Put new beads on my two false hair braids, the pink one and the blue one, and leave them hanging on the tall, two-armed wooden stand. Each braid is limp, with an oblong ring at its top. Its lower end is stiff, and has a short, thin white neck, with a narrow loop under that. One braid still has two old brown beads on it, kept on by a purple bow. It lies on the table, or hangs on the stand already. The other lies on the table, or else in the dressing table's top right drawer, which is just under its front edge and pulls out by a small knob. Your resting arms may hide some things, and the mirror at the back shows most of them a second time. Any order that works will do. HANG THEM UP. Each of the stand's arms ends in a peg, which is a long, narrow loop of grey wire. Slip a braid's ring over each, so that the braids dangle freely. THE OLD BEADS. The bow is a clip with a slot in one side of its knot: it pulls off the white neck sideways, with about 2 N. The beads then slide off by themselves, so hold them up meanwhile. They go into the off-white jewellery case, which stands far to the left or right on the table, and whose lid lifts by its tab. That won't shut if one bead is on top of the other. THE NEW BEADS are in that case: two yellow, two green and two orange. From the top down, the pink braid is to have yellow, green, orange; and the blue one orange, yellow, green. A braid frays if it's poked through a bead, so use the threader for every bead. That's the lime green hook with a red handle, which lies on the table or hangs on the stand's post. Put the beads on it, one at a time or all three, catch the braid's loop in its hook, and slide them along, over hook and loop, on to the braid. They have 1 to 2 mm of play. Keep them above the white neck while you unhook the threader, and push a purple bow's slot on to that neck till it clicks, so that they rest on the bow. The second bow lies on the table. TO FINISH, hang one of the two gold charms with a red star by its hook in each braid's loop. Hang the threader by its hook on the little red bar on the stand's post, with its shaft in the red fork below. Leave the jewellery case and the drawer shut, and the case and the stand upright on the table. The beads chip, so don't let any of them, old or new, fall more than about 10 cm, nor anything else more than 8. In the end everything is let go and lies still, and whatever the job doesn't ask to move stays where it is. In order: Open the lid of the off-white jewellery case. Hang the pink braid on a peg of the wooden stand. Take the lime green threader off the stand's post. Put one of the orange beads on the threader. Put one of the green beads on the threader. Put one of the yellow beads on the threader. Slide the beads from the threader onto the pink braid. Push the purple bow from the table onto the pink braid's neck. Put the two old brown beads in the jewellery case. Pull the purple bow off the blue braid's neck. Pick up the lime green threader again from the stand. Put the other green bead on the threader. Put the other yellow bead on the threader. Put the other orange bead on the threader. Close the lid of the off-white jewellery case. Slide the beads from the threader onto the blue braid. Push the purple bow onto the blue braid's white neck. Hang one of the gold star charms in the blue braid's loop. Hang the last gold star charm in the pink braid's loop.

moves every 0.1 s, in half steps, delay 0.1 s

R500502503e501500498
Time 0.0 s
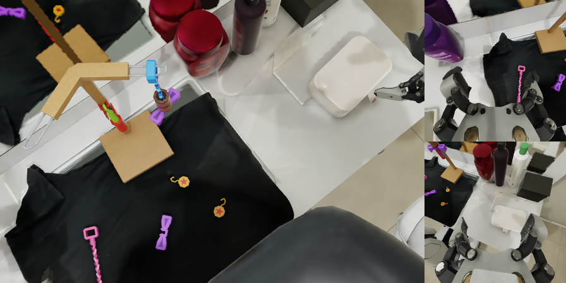C578 R579679327429556542553502585121e630681233 L402703228467556576592502538120e483693136

R502508507499504502500e502496497
R505516514499506504500e504494491
R507526520498510506500e505490486
R514536525495512506500e507486483
R518546526495514506500e510482480
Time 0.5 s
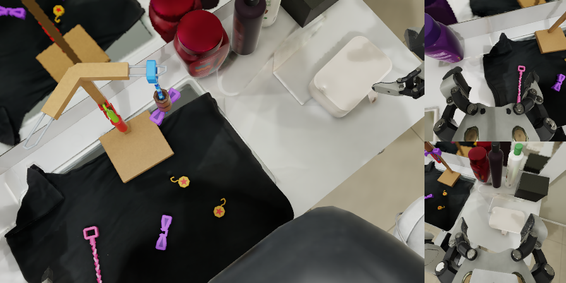C578 R580682332430553547558504581121e631679230 L402703228467556576592502538120e483693136

R523556527498514506500e511478475
R528564523498516506500e512476474
R534572518498516503500e512474474
R536578512497514500500e512472474
R539582504497512500500e512470474
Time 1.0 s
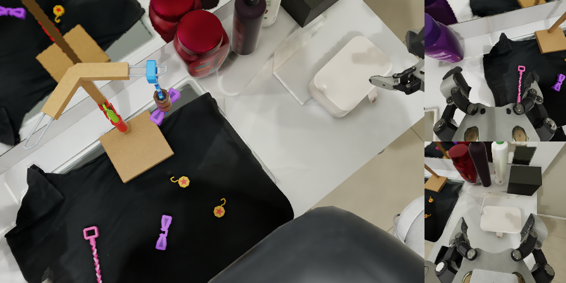C578 R586695338434550556567506574121e633674225 L402703228467556576592502538120e483693136

R542584494500512500500e510468473
R543586482500510497500e510466470
R540584470498506496500e509466472
R540578462501504496500e508466476
R536572454e506468475
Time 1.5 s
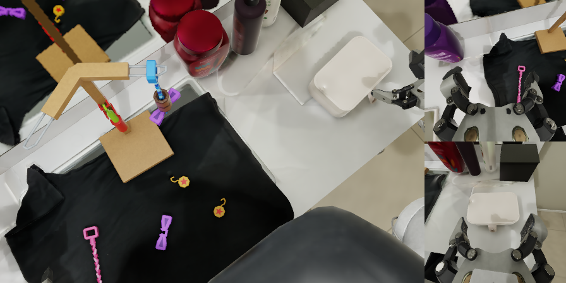C578 R596713336439548563573503568121e636667219 L402703228467556576592502538120e483693136

R532566449498500496500e505470479
R527556450e505472484
R523548452498498496500e503474485
R519538457e504480488
R514528468e502484491
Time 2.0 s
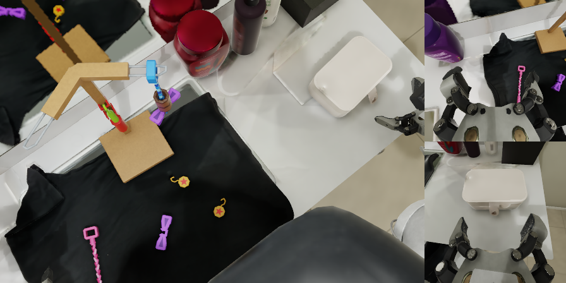C578 R602726326440549563572500569121e637660215 L402703228467556576592502538120e483693136

R510518480498498499500e501492496
R505510489e501496498
R504504495
R502504497
hold
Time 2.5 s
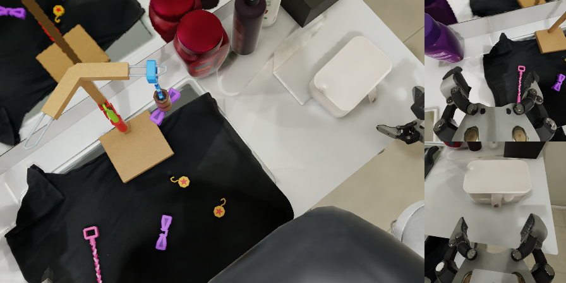C578 R603729322440550562572500570121e637658214 L402703228467556576592502538120e483693136

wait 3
R494506505500500500494
R489512512500500500494
R492508511500500500488
R492508511500500500488
R491510513500502500488e507500518
R489510515502502501488e509500519
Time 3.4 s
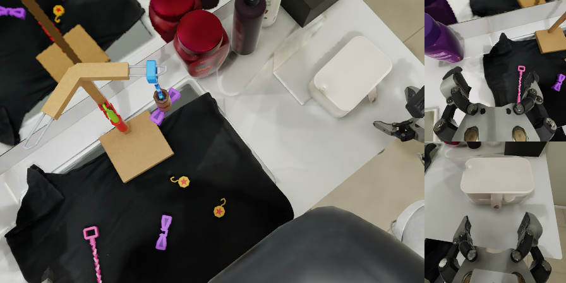C578 R602732324440550562572500570106e638660216 L402703228467556576592502538120e483693136

R490510510500500500488
R495508506500500500488
R491504508500500500488
R493506510500500500488
R490504510502500501488
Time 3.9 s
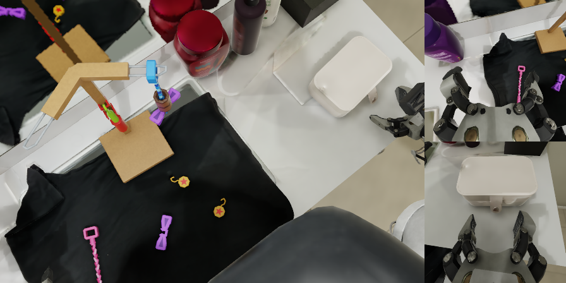C578 R600734326440551562572500570085e639660219 L402703228467556576592502538120e483693136

R493504510502500501488
R493504510500500500488
R493504510500500500488
R494504508502500501488
R494504508502502501488
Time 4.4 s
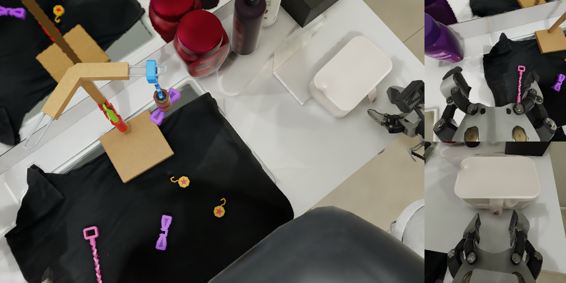C578 R598735328440550562571500570064e639662221 L402703228467556576592502538120e483693136

R497502508500502500489
R495500506500500500493
R494500508
R492502507
R494504508
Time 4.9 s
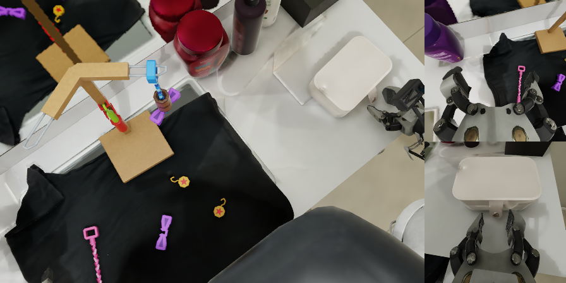C578 R597736329440550562572500570051e639663222 L402703228467556576592502538120e483693136

R494504508
R494504508
R495502506
R498500506500500500494
R499500504500500500494
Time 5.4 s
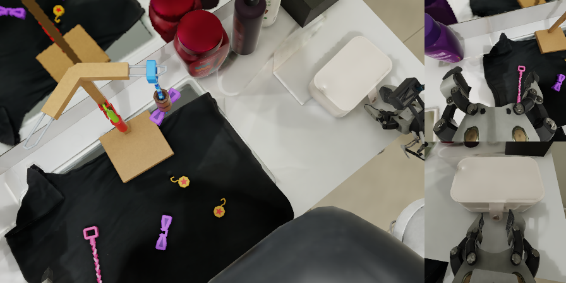C578 R596737330440550562572500570050e639664223 L402703228467556576592502538120e483693136

R499500502500500500488
R499500502499502502488
R499498502500502503488
R499498502502500501488
R500500500500500500488
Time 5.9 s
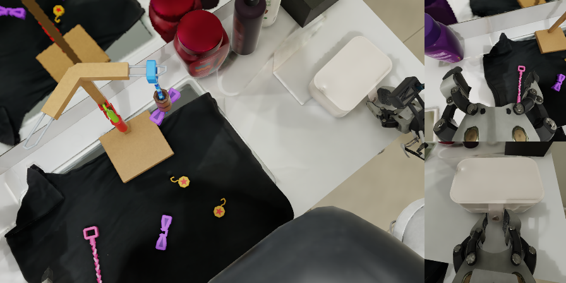C578 R596737330440550562572500570032e639664223 L402703228467556576592502538120e483693136

R500500500500500500491
R500500500500500500493
R500500500500500500494
R500500500500500500494
R500500500500500500504
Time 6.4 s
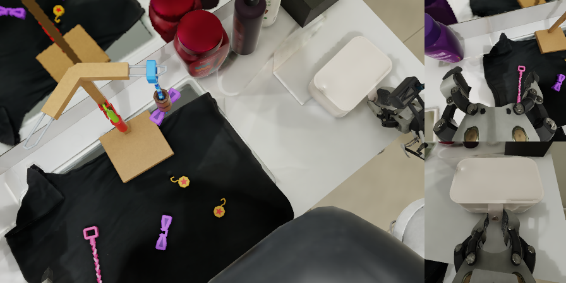C578 R596737330440550562572500570028e639664223 L402703228467556576592502538120e483693136

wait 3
R499488502497500498500
R499478502493500492500
R499472502495500494500
R498470503495500494500
R496470505493500492500
R495466506493498492500
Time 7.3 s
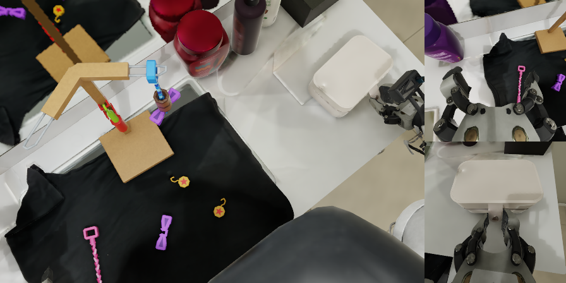C578 R596733330443557559572501569028e640660223 L402703228467556576592502538120e483693136

R492466507495498494500
R492466507496498492500
R494470505495498494500
R491472508495500494500
R490472510495500494500
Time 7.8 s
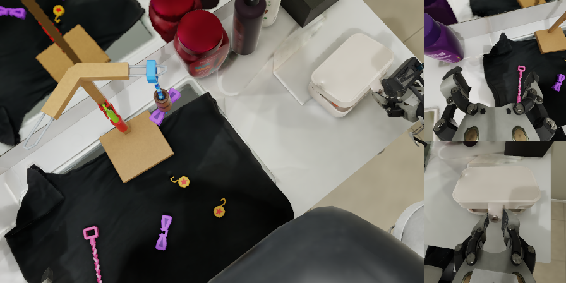C578 R595726332447564555572501569028e643655225 L402703228467556576592502538120e483693136

R487468511495498494500e505500511
R489468512493498492500e503502512
R487466515495500494500
R488470513496498495500
R486474512496498495500
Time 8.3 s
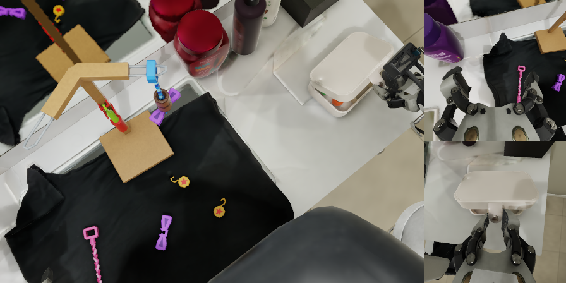C578 R593719334451571550572501569028e644654228 L402703228467556576592502538120e483693136

R485476514495500494500e505502524
R484474515494498491500e504506528
R481470519495498494500
R481470519495498494500
R486480512
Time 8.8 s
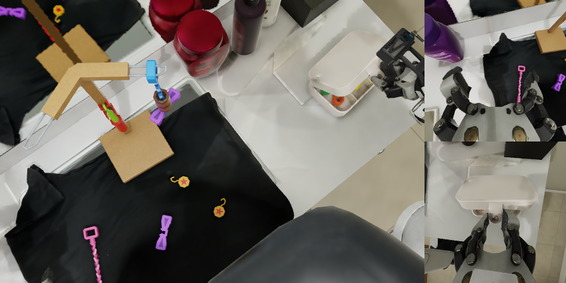C578 R590714336456578545572501569028e645654235 L402703228467556576592502538120e483693136

R485482514498500496500
R484482515495500494500
R480478517495498494500
R479476519495498494500e498506543
R480478520495500494500e497510545
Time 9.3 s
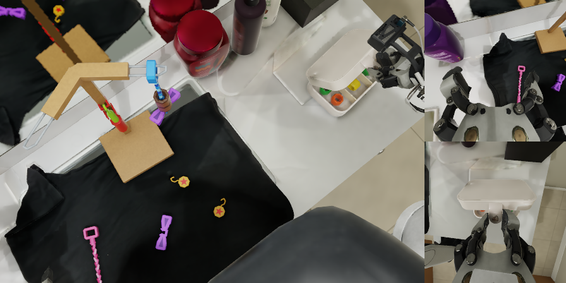C578 R587710339460582541572501569028e646652243 L402703228467556576592502538120e483693136

R481480523496500495500
R483484520496500495500
R485488517496500495500
R487488515497498498500
R488490513497498498500e494508528
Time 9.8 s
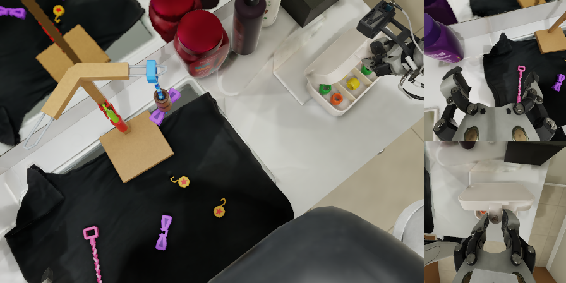C578 R583707343465586536572500569028e646652253 L402703228467556576592502538120e483693136

R489492512497500498500e494510525
R489492512498500496500
R490492510
R491494508498500499500
R491494508498500499500
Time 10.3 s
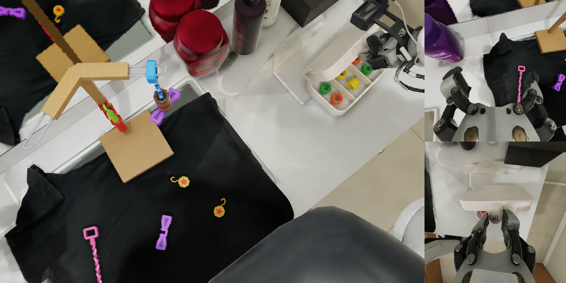C578 R581705345467588534572500570028e645652259 L402703228467556576592502538120e483693136

R491494508498500499500
R492496507498500499500
R492496507498500499500
R492496507497500498500
R492496507
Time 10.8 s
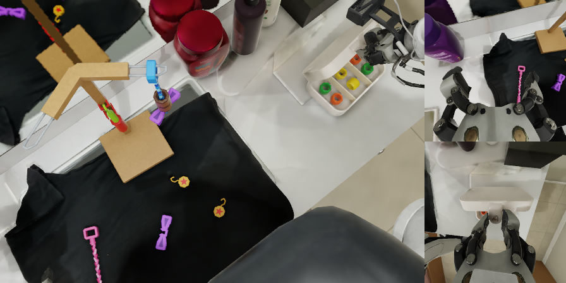C578 R580704347469590532572500570028e644651262 L402703228467556576592502538120e483693136

R491496508
R492496507498500499500
R492496507
R492496507497500498500
R492496507
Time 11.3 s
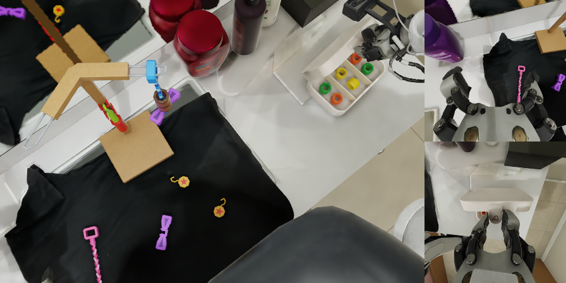C578 R579704348471591530572500570028e643650266 L402703228467556576592502538120e483693136

R495498504
hold
hold
hold
R499498502500500500528
R499498502500500500528
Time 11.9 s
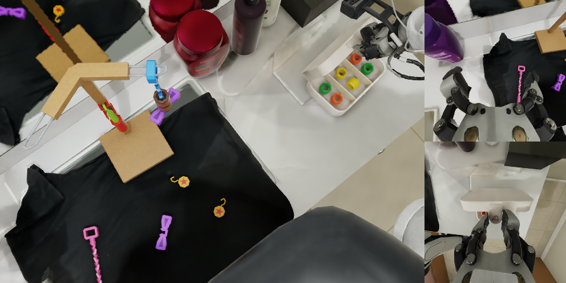C578 R578704349471591529572500570032e643649268 L402703228467556576592502538120e483693136

R499500502500500500519
hold
hold
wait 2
R502490497
R506480495
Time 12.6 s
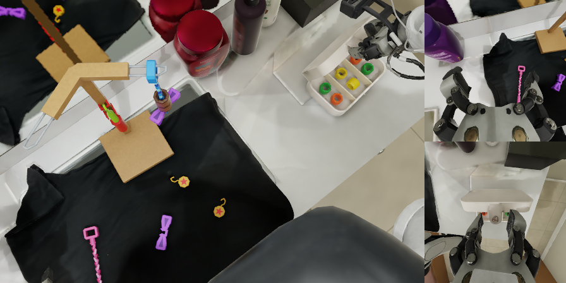C578 R578703349471591529572500570054e643649268 L402703228467556576592502538120e483693136

R508472493
R507470490
R506470492
R506470492
R505476494
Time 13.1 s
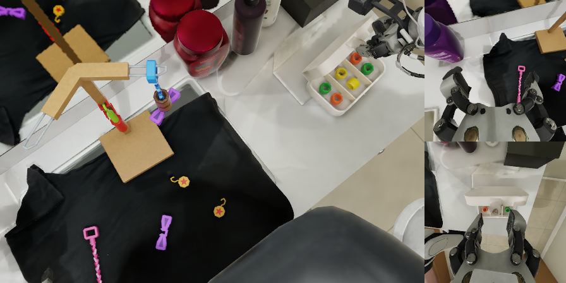C578 R580697347471591529572501569054e643650266 L402703228467556576592502538120e483693136

R505476494
R506476492
R505484496
R501494498
hold
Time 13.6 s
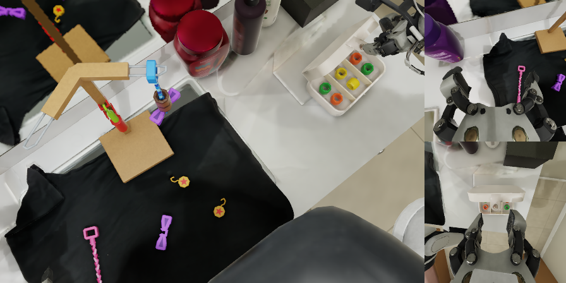C578 R581692346471591529572500569054e644651265 L402703228467556576592502538120e483693136

hold
L503500510e494500501
L512504531500504497500e476502502
L525506561498510493500e452504507
L538514580494514488500e430502511
L554520589489518487500e416498513
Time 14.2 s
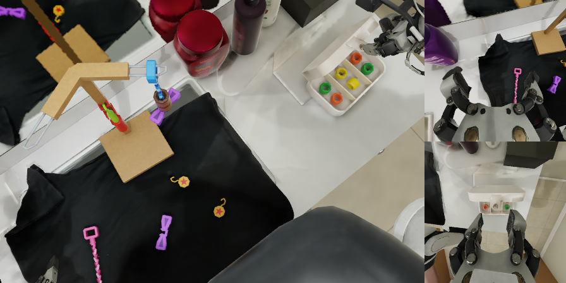C578 R581692345471591529572500569054e644651265 L405704236472559576594499535120e477693137

L563532583483518490500e408492514
L568544570477518491500e404484516
L564556547472516491500e405478517
L555562523466512495500e411472516
L542562504467506498500e422470515
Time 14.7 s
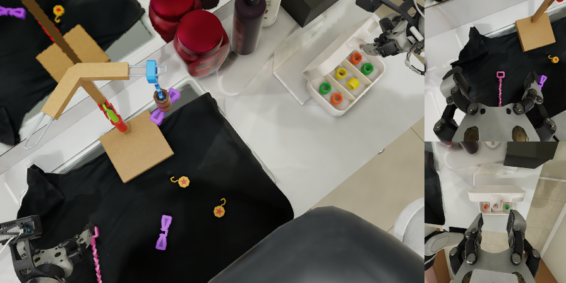C578 R581692345471591529572500570054e644651265 L420715252488575565597495524120e455690140

L530556490470504500500e437470511
L517546483476502502500e452474507
L508528486486502502500e472484504
L503512492494502501500e489494502
L500504497
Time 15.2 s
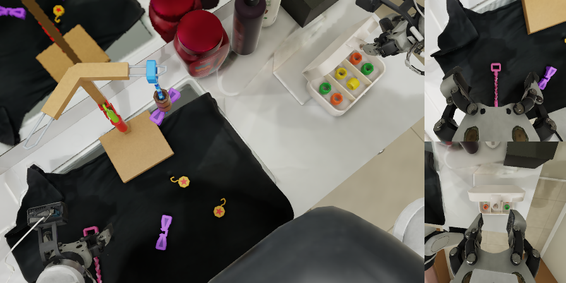C578 R581692345471591529572500570054e644651265 L426726250489586550597500523120e442684142

hold
hold
hold
L500512500497500500460
L500524500497500500460
L501542498500500500460
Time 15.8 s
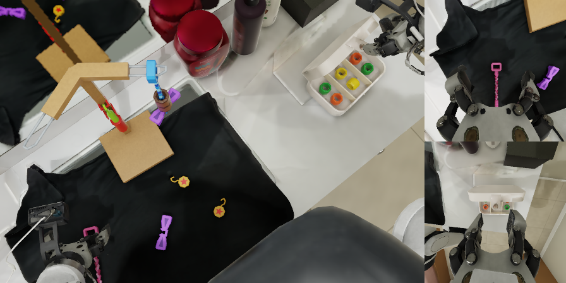C578 R581692345471591529572500570054e644651265 L426728250488587548597500523098e442684142

L501554498501500498467e504498491
L505558496498500499479e504500495
L501552496497500500491
L504542498
L504534498
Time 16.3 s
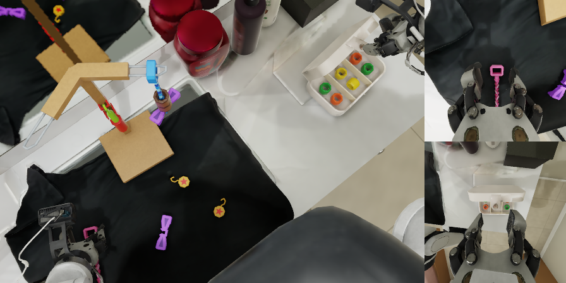C578 R581692345471591529572500570054e644651265 L425739250488587549597501523056e443684141

L504520498501500498460
L502508497501500498460
L501502498500500500460
L500500500500500500469
L500500500500500500469
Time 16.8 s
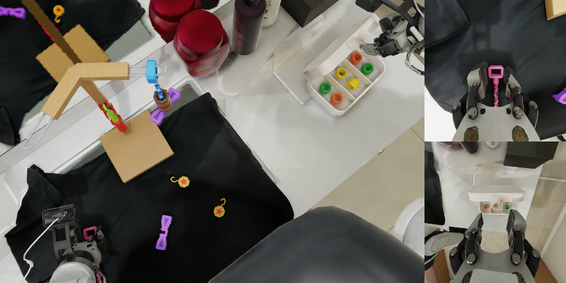C578 R581692345471591529572500570054e644651265 L426743250489586549597500523032e444685141

L500500500500500500469
L500492500
L500484500
L499466502
L498454503
L496458505
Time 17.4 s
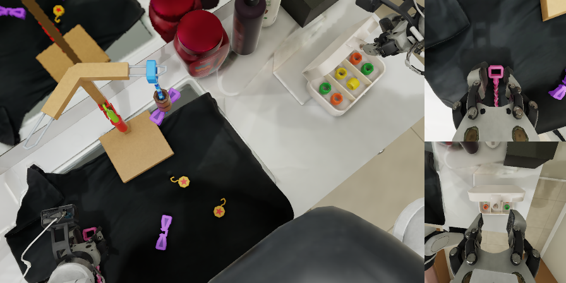C578 R581692345471591529572500570054e644651265 L426739249489587548597500523032e444684141

L498470503
L497484500
L497492500
hold
hold
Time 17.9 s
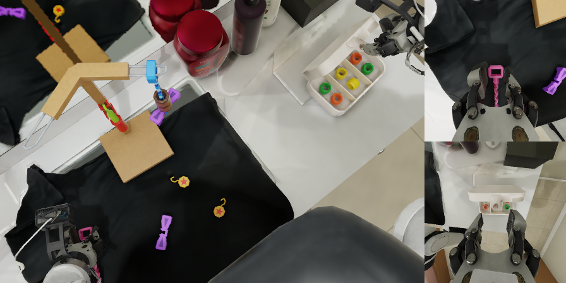C578 R581692345471591529572500570054e644651265 L426734250489587549597500523032e443683140

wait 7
L502486494504502498490
L505472486508504499490
L506444472520510500490
L511424458530516497490
L507412446531516498490
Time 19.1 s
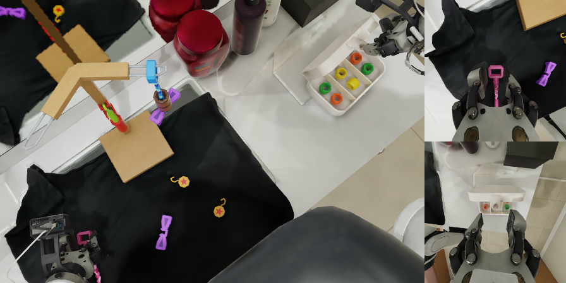C578 R581692345471591529572500570054e644651265 L428725247494580559599496516032e444678132

L508412442530516497490
L509412447531516495490
L507416450531514495490
L502414464532514496490
L498412476532514496490
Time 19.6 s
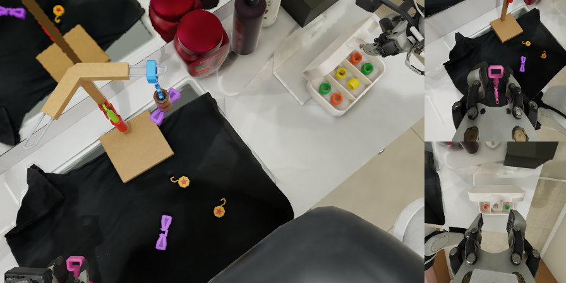C578 R581692345471591529572500570054e644651265 L431701235509559580599489497032e457665113

L495412494532514496490
L491412508532514496490
L488414526531514498490
L487418538531514498490
L490430545527514497490
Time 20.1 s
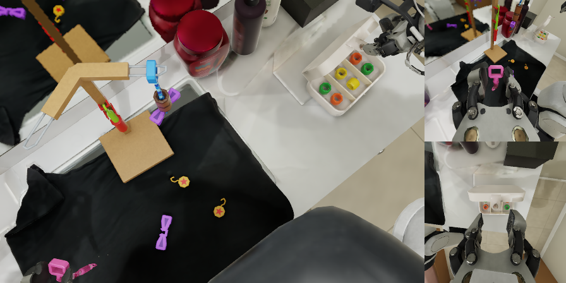C578 R581692345471591529572500570054e644651265 L431678237523533592597489479032e458666112

L490444547521512498490
L490448550520510497490
L489450552520510497490e438492534
L489452552520510497490e437488535
L489454552517510497490
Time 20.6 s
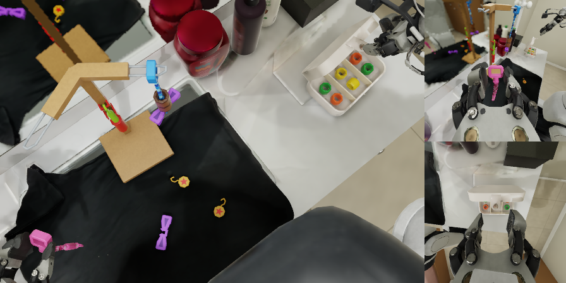C578 R581692345471591529572500570054e644651265 L429663250533513593594491468032e444667121

L491454553517510497490
L491452553518510499490
L491452553518510499490
L488450553518510499490
L488448553520510497490
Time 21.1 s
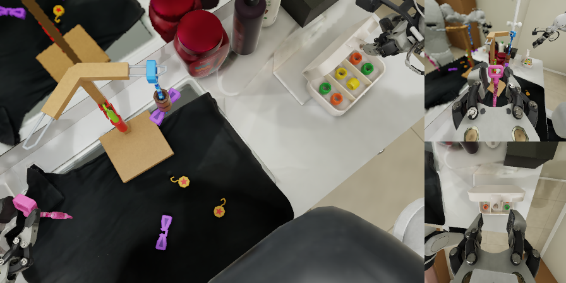C578 R581692345471591529572500570054e644651265 L427651263542498591591495458032e431666133

L490448555520510497490
L492458544517508497490
L495466534513506499490
L497482518507502500490e487494521
L498494506e490490503
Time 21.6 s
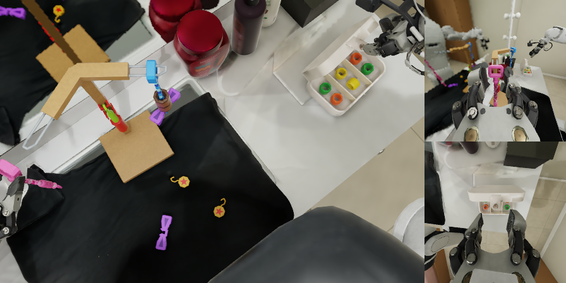C578 R581692345471591529572500570054e644651265 L425640273548484587588501452032e425670147

hold
hold
hold
hold
hold
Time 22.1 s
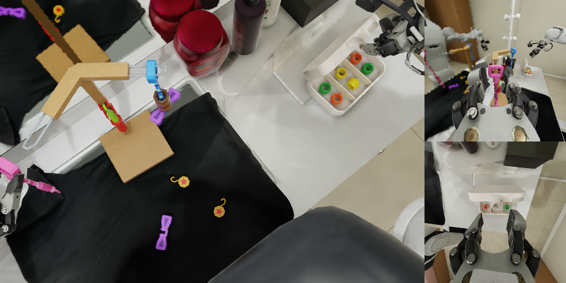C578 R581692345471591529572500570054e644651265 L425640273548485587588501452032e425670148

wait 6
L505504511
L507508520498500499490
L513510527
L515512531501502498490
L516514532509502494490
L516514529513500492490e514528528
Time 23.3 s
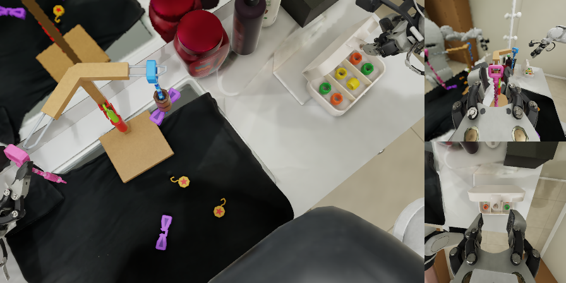C578 R581692345471591529572500570054e644651265 L428643279548484586588500452032e425673152

L511510518510500493490e505512514
L509508514509500494490
L508506516510500493490
L509506514512502491490
L506506512510500493490
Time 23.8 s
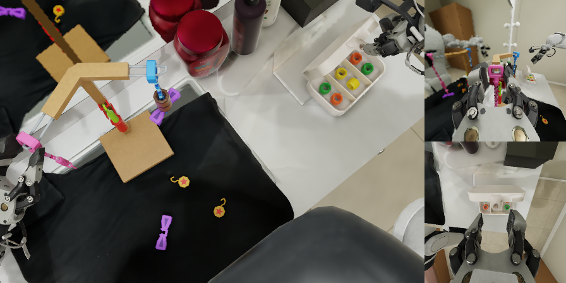C578 R581692345471591529572500570054e644651265 L430645284547472584588501452032e428678158

L506506509506500495490e499500504
L506506509506500495490e493494502
L505506511508500496490
L506504512509500494490
L504502508505500496490
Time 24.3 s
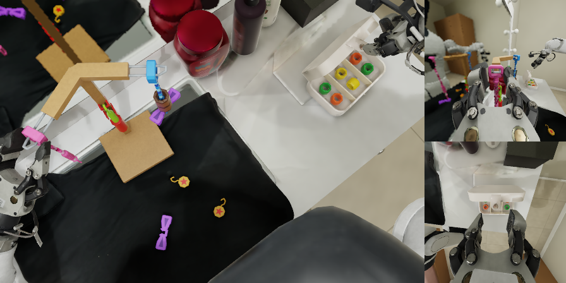C578 R581692345471591529572500570054e644651265 L432646286545463581588500452032e430680160

Le493492500
Le491490496
hold
hold
hold
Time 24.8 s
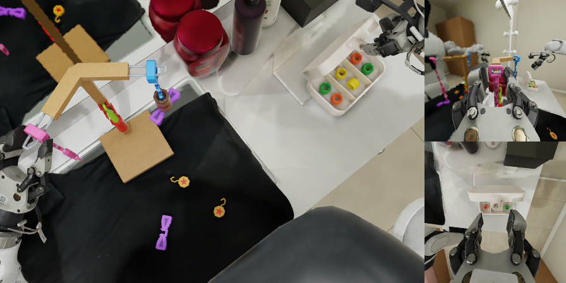C578 R581692345471591529572500570054e644651265 L432646287545462581588500452032e430680161

hold
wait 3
L500500500500500500519
L500500500500500500519
L500500500500500500516
hold
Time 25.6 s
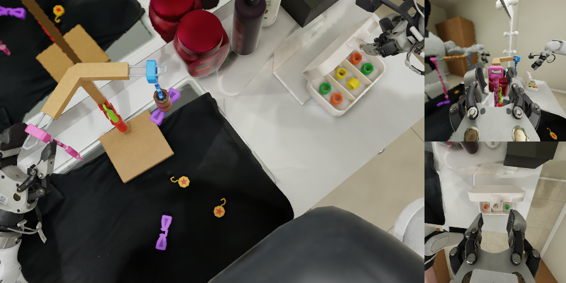C578 R581692345471591529572500570054e644651265 L432646287545462581588500452048e430680161

hold
hold
hold
L494502488
L488504479
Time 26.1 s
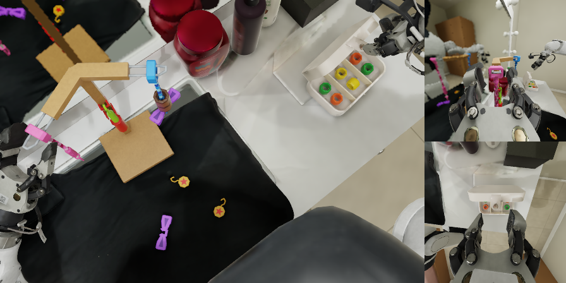C578 R581692345471591529572500570054e644651265 L432646287545462581588500452049e429680161

L484506471
L485506469e486476468
L486506472e481472469
L493510480
L496508485
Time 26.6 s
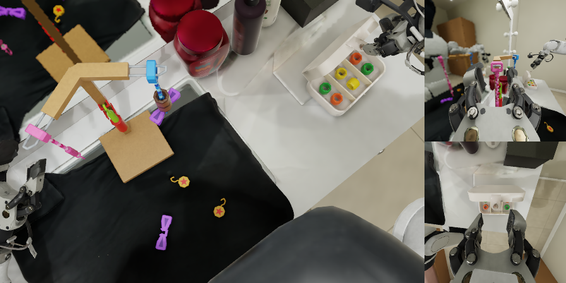C578 R581692345471591529572500570054e644651265 L428647280544461581588500452049e427676155

L500504490
L497500490e487478488
L498500489e483474485
L497504490
L498504489
